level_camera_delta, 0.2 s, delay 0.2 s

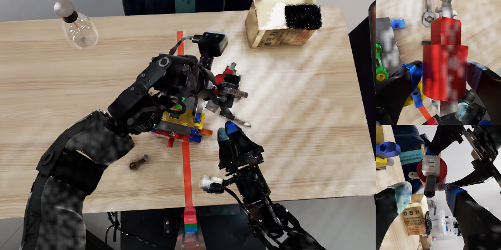R 82 538 116, -38 -2 92, 18 -98 6, 38. L 75 541 201, 47 86 20, 85 -38 -38, 50. Camera 750, 1 98 22, 100 -1 0

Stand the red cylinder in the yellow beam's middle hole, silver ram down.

R496501507500500500499 L500498501500500499459
